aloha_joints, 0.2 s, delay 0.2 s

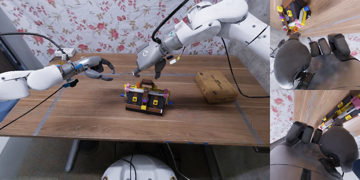R joints 0 -46 -50 -105 -43 57 40, 500 -28 226, 40 -9 -91, -21 -98 1, 65, tips -48 -124 238, -48 -202 239, -13 -138 139, 5 -143 129, 24 -149 124. L joints 14 81 70 -109 -8 -15 9, 525 139 198, -1 -67 -74, 100 -6 5, 31, tips -57 147 225, -55 186 225, -25 148 130, -6 153 123, 13 163 111. Camera 39 18 617, 69 2 -73, 1 -100 -1
[0.242, 1.412, 1.219, -1.911, -0.143, -0.268, 0.149, 0.32, -0.057, 0.147, 0.225, -0.055, 0.186, 0.225, -0.025, 0.148, 0.130, -0.006, 0.153, 0.123, 0.013, 0.163, 0.111, 0.003, -0.806, -0.874, -1.832, -0.746, 0.997, 0.692, 0.69, -0.048, -0.124, 0.238, -0.048, -0.202, 0.239, -0.013, -0.138, 0.139, 0.005, -0.143, 0.129, 0.024, -0.149, 0.124]

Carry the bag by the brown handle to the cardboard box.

[0.250, 1.411, 1.208, -1.911, -0.141, -0.264, 0.151, 0.36, -0.056, 0.148, 0.225, -0.055, 0.185, 0.225, -0.025, 0.148, 0.130, -0.006, 0.153, 0.123, 0.013, 0.163, 0.111, 0.004, -0.803, -0.874, -1.827, -0.749, 1.003, 0.685, 0.72, -0.048, -0.124, 0.238, -0.047, -0.202, 0.239, -0.013, -0.139, 0.139, 0.005, -0.144, 0.129, 0.024, -0.149, 0.124]
